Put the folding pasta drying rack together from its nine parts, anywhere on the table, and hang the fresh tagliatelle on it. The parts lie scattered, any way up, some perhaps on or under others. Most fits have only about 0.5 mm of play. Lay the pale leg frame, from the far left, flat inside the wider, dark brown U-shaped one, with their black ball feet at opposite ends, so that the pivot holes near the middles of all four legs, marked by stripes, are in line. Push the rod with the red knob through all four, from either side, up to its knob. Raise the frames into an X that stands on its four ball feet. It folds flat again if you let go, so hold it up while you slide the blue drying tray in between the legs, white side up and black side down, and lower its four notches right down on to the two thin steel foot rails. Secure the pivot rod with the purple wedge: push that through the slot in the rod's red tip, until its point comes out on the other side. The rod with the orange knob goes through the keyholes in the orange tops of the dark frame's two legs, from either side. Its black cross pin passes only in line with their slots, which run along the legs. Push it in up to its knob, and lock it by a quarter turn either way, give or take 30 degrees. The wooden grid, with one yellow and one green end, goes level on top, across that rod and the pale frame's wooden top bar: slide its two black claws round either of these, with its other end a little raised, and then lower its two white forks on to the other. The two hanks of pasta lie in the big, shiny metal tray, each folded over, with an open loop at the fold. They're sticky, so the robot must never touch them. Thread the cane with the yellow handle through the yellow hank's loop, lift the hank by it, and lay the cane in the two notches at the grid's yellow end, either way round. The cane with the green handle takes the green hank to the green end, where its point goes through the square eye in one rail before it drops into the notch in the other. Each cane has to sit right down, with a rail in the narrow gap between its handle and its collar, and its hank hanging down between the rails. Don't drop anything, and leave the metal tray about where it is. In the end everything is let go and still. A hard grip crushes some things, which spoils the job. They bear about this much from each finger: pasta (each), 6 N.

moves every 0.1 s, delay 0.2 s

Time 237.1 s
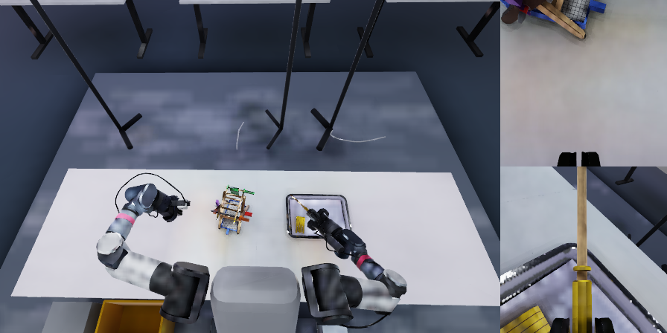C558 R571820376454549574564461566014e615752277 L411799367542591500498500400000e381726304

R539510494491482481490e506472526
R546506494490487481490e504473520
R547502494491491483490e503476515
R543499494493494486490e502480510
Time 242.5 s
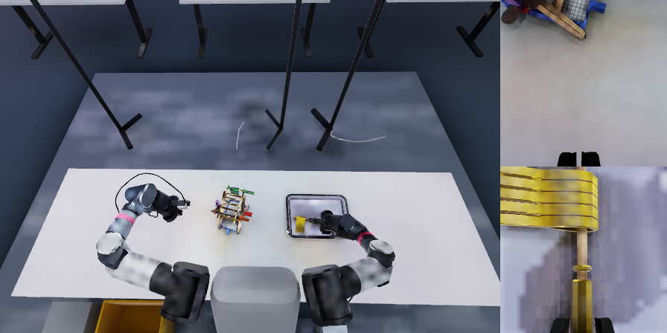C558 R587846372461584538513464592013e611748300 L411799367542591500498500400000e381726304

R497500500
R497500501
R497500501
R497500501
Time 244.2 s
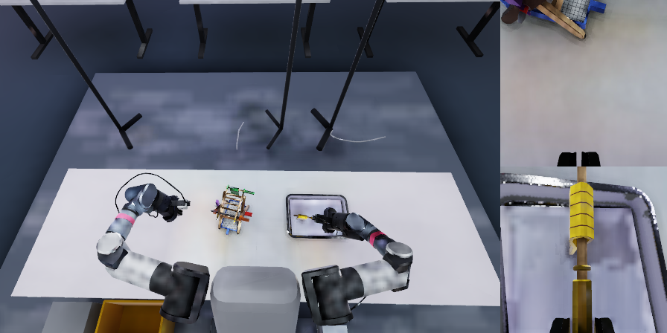C558 R584824367455580539515463592013e620731294 L411799367542591500498500400000e381726304

R501494499
hold
hold
hold
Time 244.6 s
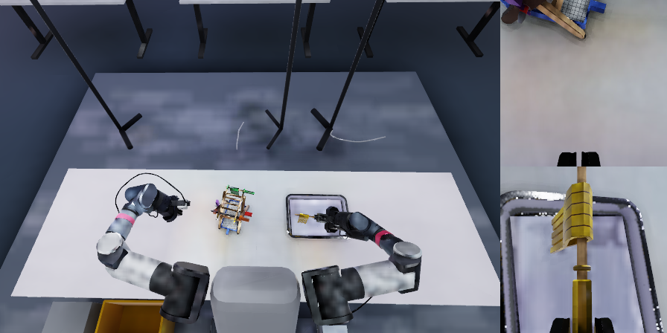C558 R584816366455580540515463592013e621723291 L411799367542591500498500400000e381726304

hold
hold
hold
hold
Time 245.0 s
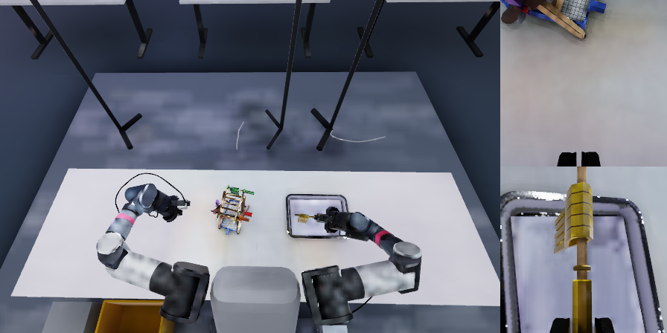C558 R584816365455580540515463592013e621723291 L411799367542591500498500400000e381726304

R497499500e500501500
R488496501499499503490e499502501
R476493502498497505490e498505504
R465489504498496507490e498507506
R456484504497495508490e497508508
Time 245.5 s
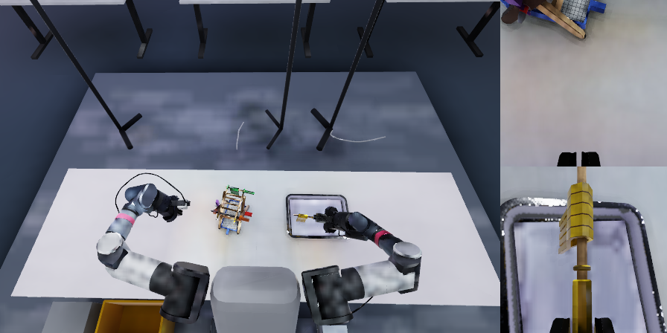C558 R580815365452579537516466593013e621724292 L411799367542591500498500400000e381726304

R451480503496494508490e496509510
R448477502496493507490e495510511
R447475501496493507490e494510513
R447472500496493506490e493510515
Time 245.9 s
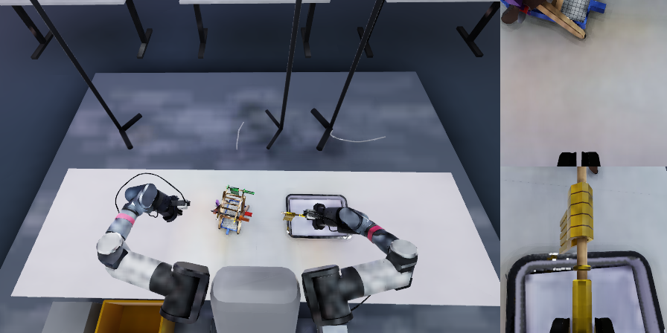C558 R563809366442576530513473595013e620727295 L411799367542591500498500400000e381726304

R450471499496493503490e491510516
R453470499497494501490e490510517
R457470499498495500490e489509517
R462470500500496498490e489508518
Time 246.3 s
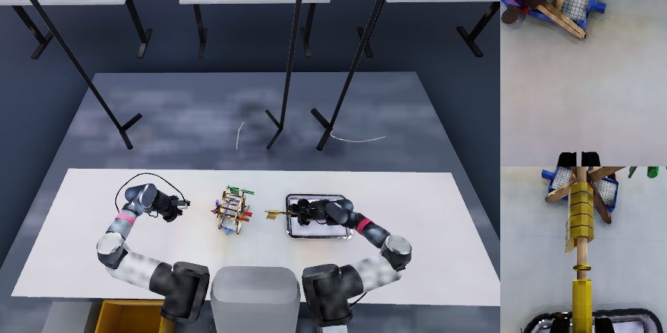C558 R542799366435573518506481598013e616731302 L411799367542591500498500400000e381726304

R467470502501498497490e488506518
R471470504502500497490e488505518
R475472505503502497490e488504517
R478473506503503497490e488503516
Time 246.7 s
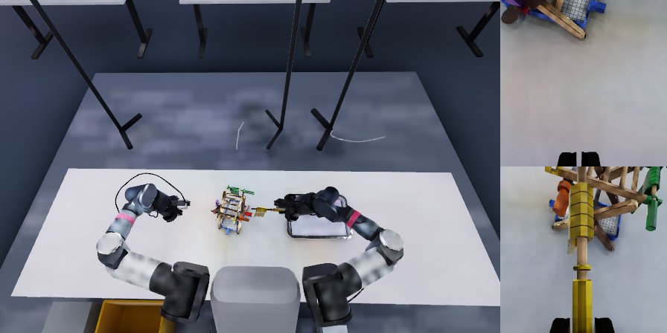C558 R528787366437576515502483598013e612735309 L411799367542591500498500400000e381726304

R482475506504503497490e489502514
R485477506504503498490e490501512
R489481505504503499490e492501509
R492485504503503500490e494500506
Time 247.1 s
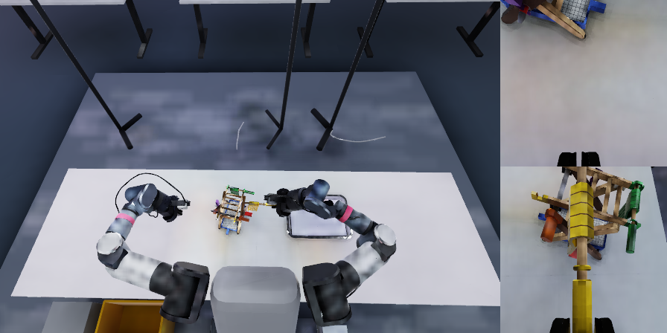C558 R520777368441578521507479598013e607736315 L411799367542591500498500400000e381726304

R495491502e496500504
R497496502e498500502
R499498501
hold
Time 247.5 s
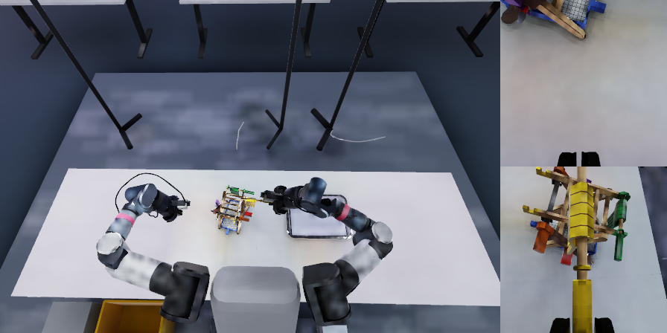C558 R517772369442578525510477597013e605736317 L411799367542591500498500400000e381726304

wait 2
R497501500500501500490e498500502
R490503498498502500490e493502507
R479505493494503500490e486505513
R470507490492504500490e479506519
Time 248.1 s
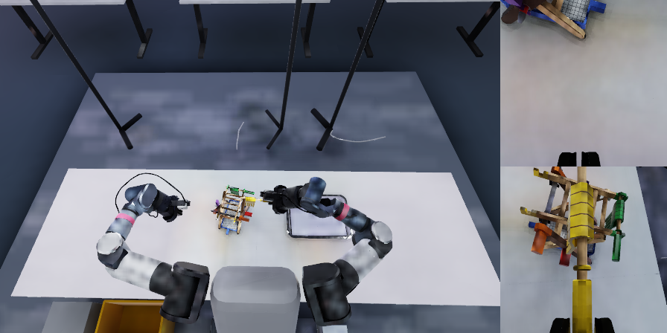C558 R516772370443578525511477597013e604737319 L411799367542591500498500400000e381726304

R464508487491504500490e473506521
R460509484490505499490e469504523
R459508483491505498490e465502523
R461508482493504496490e465499522
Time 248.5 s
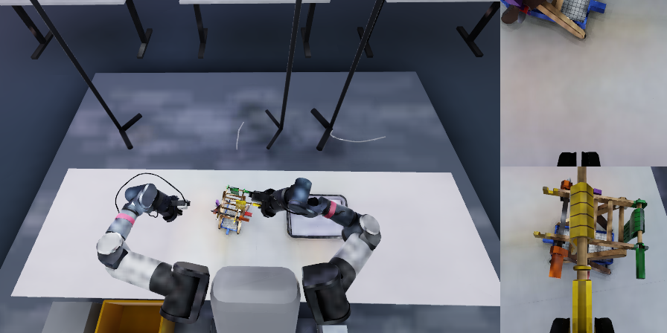C558 R503775365444581519518490598013e595739326 L411799367542591500498500400000e381726304

R466507482494504496490e466497519
R472506483496504496490e470497515
R479505487498503496490e477497511
R487503492e485497506
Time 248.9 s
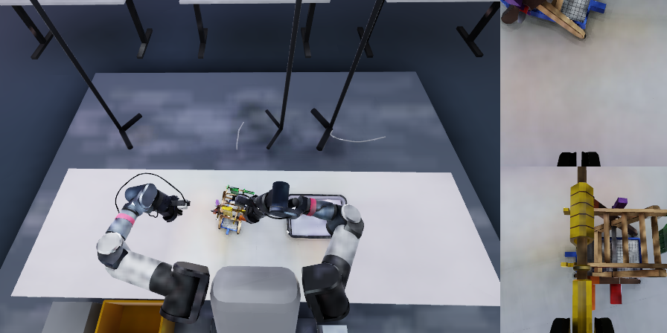C558 R488778358449585514526499597013e582738334 L411799367542591500498500400000e381726304

R496501498e495499502
hold
hold
hold
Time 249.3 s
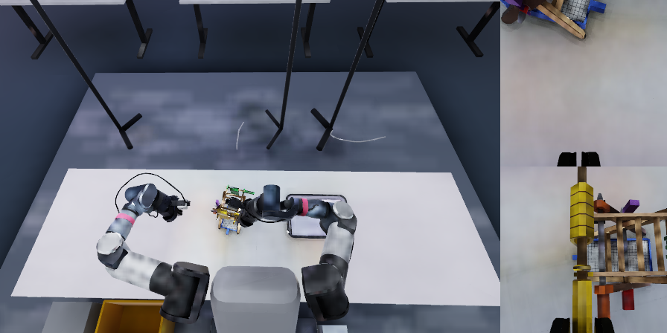C558 R484779355452586514528500596013e576738337 L411799367542591500498500400000e381726304

hold
R500506500499501499490
R500512500
R499516499499500499490
R499516500e500493502
R499515500499499498490e500491503
R501513501
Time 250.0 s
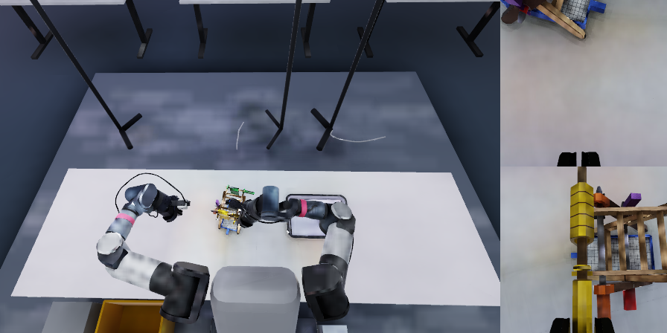C558 R483784355453587513528500596013e576739336 L411799367542591500498500400000e381726304

R499512499
R499512499
R500511499499500499490
R500510499e498497501
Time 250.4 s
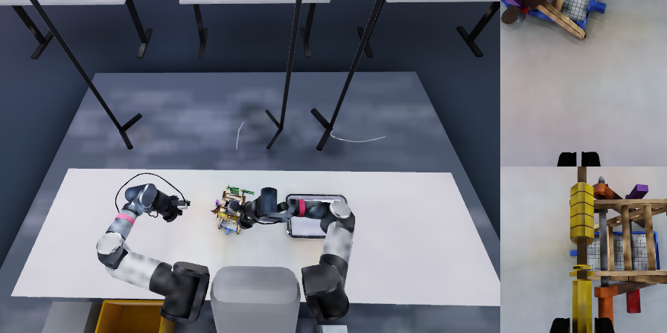C558 R483789356454588513528500596013e576738337 L411799367542591500498500400000e381726304

R499509499e499497501
R500508500
R500507500500500499490
R500507500
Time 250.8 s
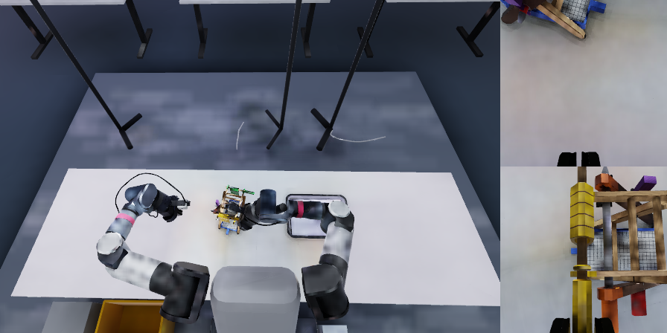C558 R483793356455589512528501596013e575738337 L411799367542591500498500400000e381726304

R500506499
R500504499
R499504499
R499504500
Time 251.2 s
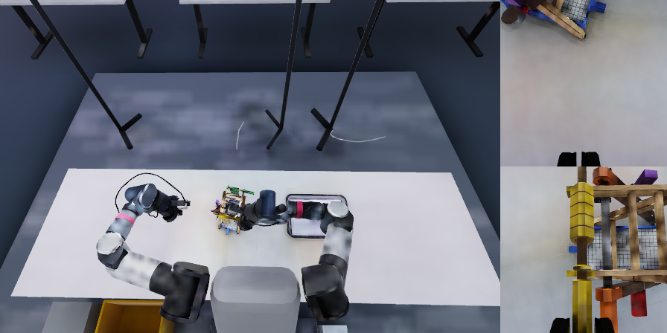C558 R484795356456589512528500596013e575739337 L411799367542591500498500400000e381726304

R500505499
R499504499
R499504499
R499503499
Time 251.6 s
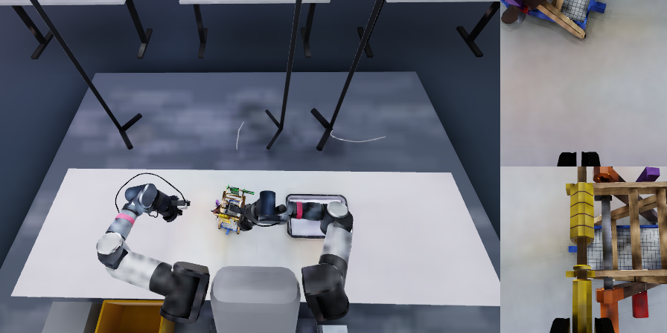C558 R483797356456589512528500596013e575740336 L411799367542591500498500400000e381726304

R500503499
R500503499
R500503499
R500503500
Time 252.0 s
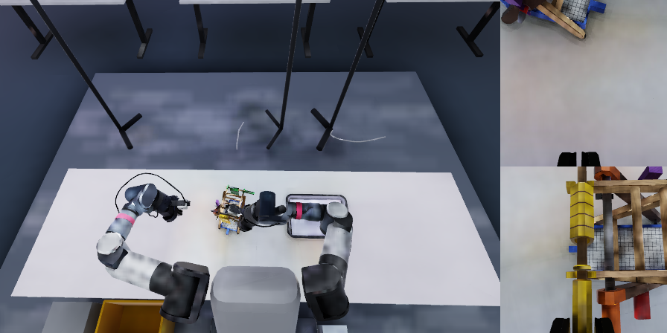C558 R483798356456589512528500596013e575741336 L411799367542591500498500400000e381726304

R499503500
R499503499
R499503499
R500504499
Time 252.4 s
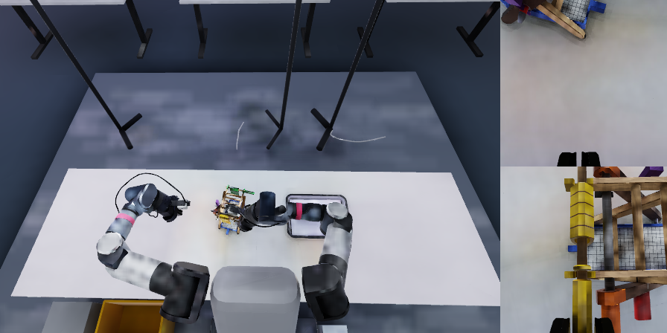C558 R483799356456589512528500596013e575741336 L411799367542591500498500400000e381726304

R500503499
R500503499
hold
hold
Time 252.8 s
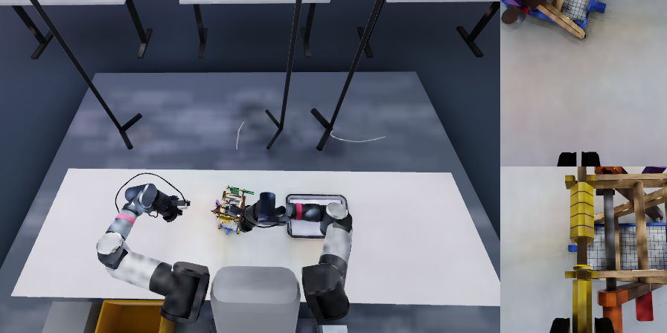C558 R483800356456589512528500596013e575742336 L411799367542591500498500400000e381726304

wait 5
R500501500
R500502500
R500502500
R500502499
R500502499500499501490
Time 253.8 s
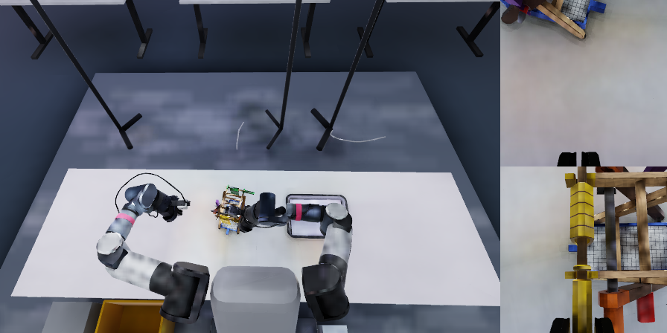C558 R483801356456589512528501596013e575742336 L411799367542591500498500400000e381726304

R500503500
R501503500
R501502500500500501490
R501502500
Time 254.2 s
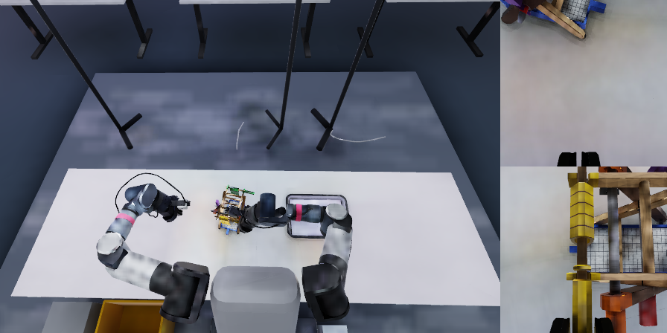C558 R483802355455589512527501596013e575743335 L411799367542591500498500400000e381726304

R501502500
R500502500501500501490
R500502500
R501503499
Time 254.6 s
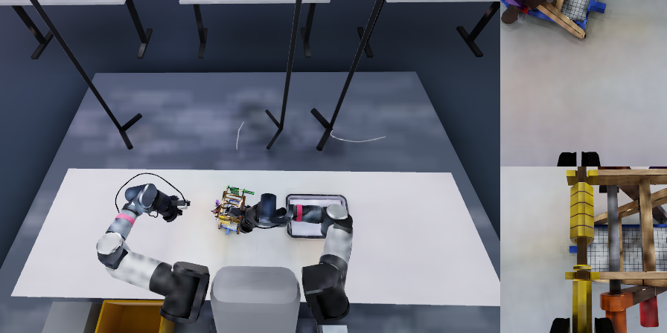C558 R483803356454588512527501596013e576743335 L411799367542591500498500400000e381726304

R500500500
hold
hold
hold
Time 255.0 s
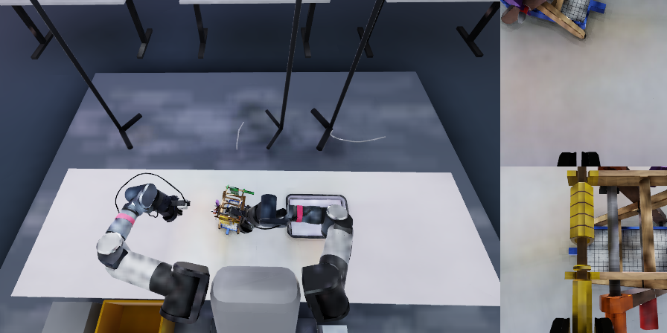C558 R483803356453587513526500596013e576744335 L411799367542591500498500400000e381726304

R501501500
R501502500
R500503500500501501490
R500503500
R500503499
R500502500
R500502500500500501490
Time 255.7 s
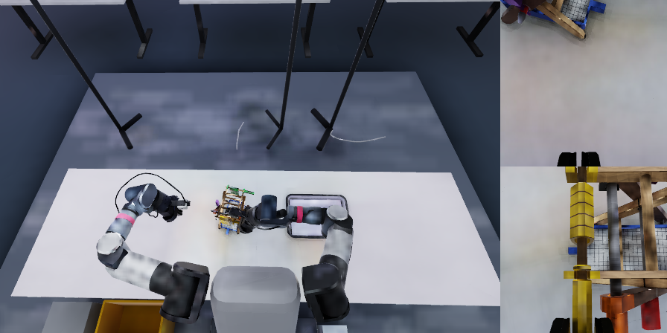C558 R483804356453587513527500596013e576745334 L411799367542591500498500400000e381726304

R500502500
hold
hold
hold
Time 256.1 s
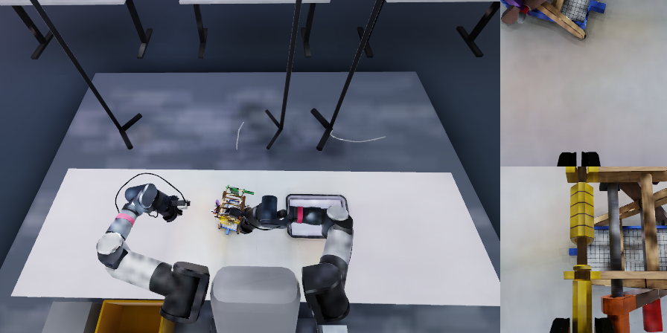C558 R483804355452587513527501596013e577745334 L411799367542591500498500400000e381726304

hold
R501501500501500501514
R501501500501500501509
R500500499500500500505
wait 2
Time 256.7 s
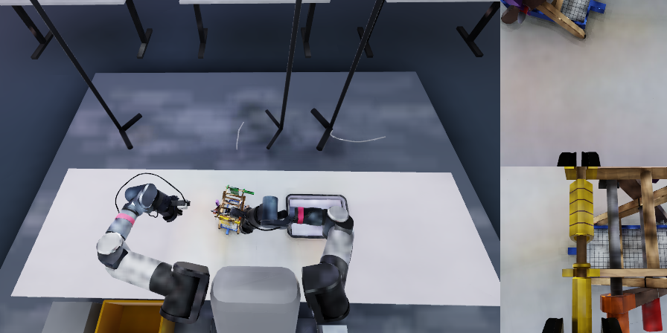C558 R483805356452587514527500596022e577745333 L411799367542591500498500400000e381726304

hold
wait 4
R504480499
R508461499
R505471502
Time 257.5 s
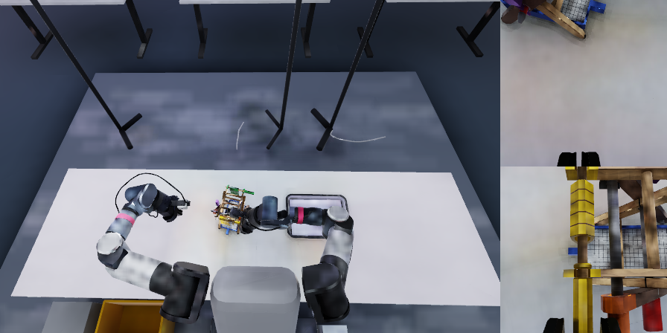C558 R484804355452587513527501596021e577745334 L411799367542591500498500400000e381726304

R502491502
R501500500
hold
hold
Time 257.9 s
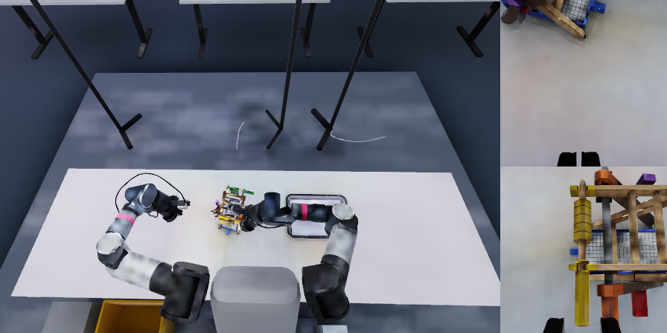C558 R485795355451586514527500596021e580740334 L411799367542591500498500400000e381726304

R512504506499503498500e506499498
R542512522496510494500e520497492
R583521537493519488500e538493483
R619524542490526484500e550487474
R643520532488530483500e555480466
R654511516487532483500e554473460
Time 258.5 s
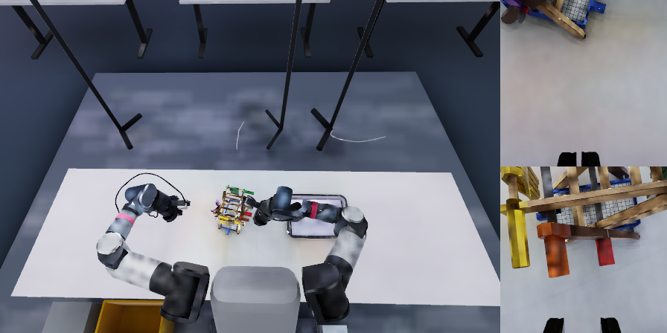C558 R509801365465593514545503589021e590737329 L411799367542591500498500400000e381726304

R648499499487530484500e546469459
R628488488489526487500e535469462
R598484484493520490500e524473469
R559487488496512494500e513482480
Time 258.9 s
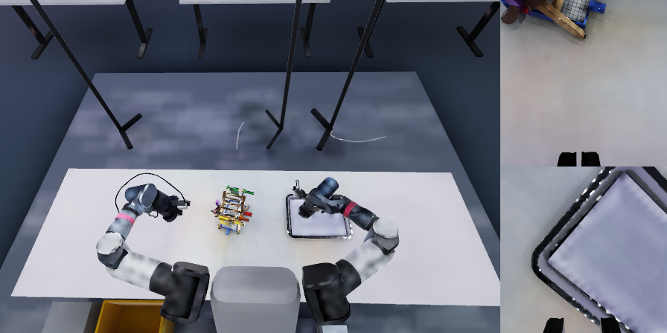C558 R570804368492600505579503562021e610727315 L411799367542591500498500400000e381726304

R522494495498505498500e505493493
R503499499
hold
hold
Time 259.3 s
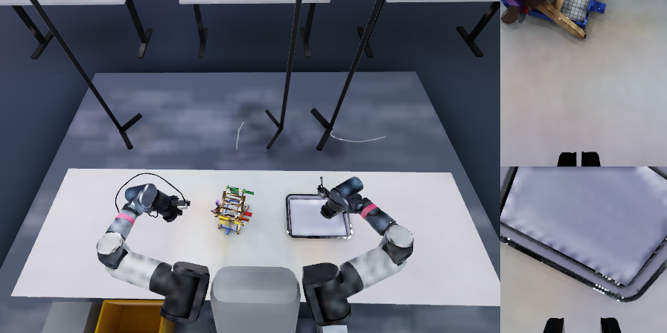C558 R591799364500600500587500549021e615721307 L411799367542591500498500400000e381726304

hold
R500500500500500500524 L500500500500500500540
R500500500500500500524 L500500500500500500540
R500500500500500500513 L500500500500500500534
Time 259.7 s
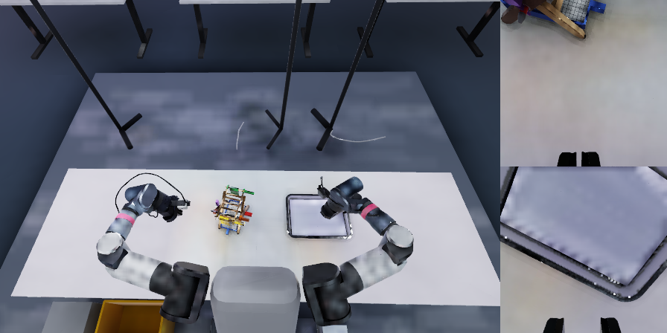C558 R591799364500600500587500549026e615721307 L411799367542591500498500400005e381726304

L500500500500500500515
L500500500500500500505
hold
hold
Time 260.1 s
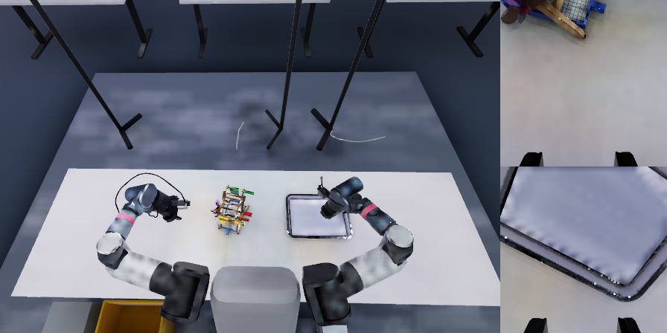C558 R591799364500600500587500549045e615721307 L411799367542591500498500400044e381726304

hold
hold
hold
hold
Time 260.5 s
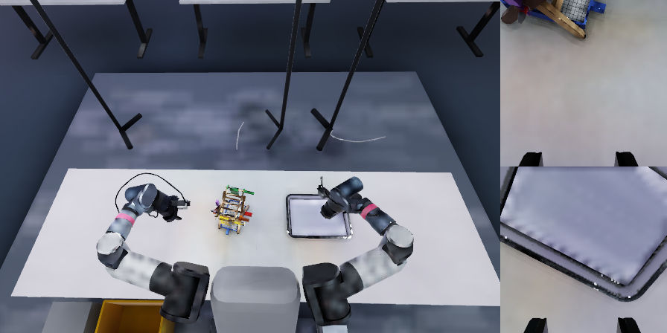C558 R591799364500600500587500549045e615721307 L411799367542591500498500400044e381726304

hold
hold
hold
hold
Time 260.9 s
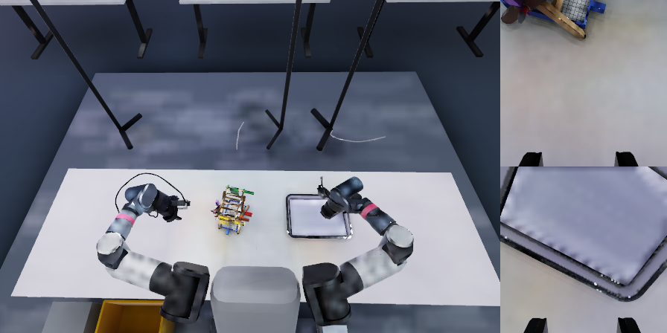C558 R591799364500600500587500549045e615721307 L411799367542591500498500400044e381726304

hold
hold
hold
hold
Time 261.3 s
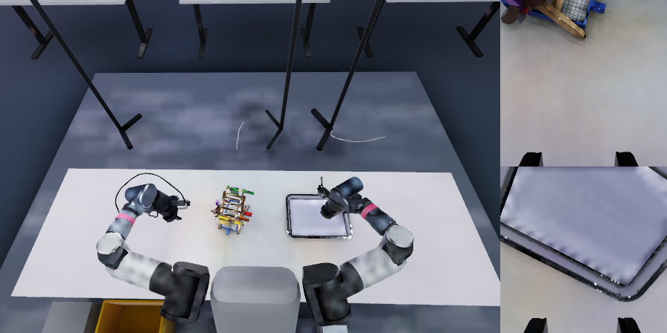C558 R591799364500600500587500549045e615721307 L411799367542591500498500400044e381726304

done
